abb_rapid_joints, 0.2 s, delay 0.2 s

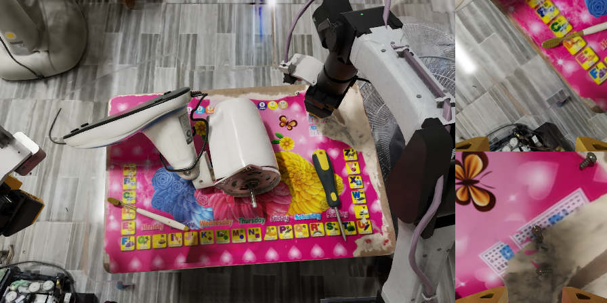R joints 9 128 111 -72 0 -47, 432 -166 73, 1 1 -100, 83 -55 1, 26. L joints 38 82 86 -91 20 78, 219 344 233, 25 -22 -94, -63 -77 1, 40. Camera 97 46 739, 33 -1 -94, -4 -100 0
T_ROB_R: MoveAbsJ [9.3,128.1,110.6,-71.9,0.1,-46.6], vmax, fine, tool0;
T_ROB_R: g_MoveTo 25.8;
T_ROB_L: MoveAbsJ [38.5,81.6,86.0,-91.1,19.8,77.5], vmax, fine, tool0;
T_ROB_L: g_MoveTo 40.3;

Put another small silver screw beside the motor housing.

T_ROB_R: MoveAbsJ [9.9,131.5,113.8,-72.9,1.3,-50.7], vmax, fine, tool0;
T_ROB_R: g_MoveTo 24.7;
T_ROB_L: g_MoveTo 40.0;
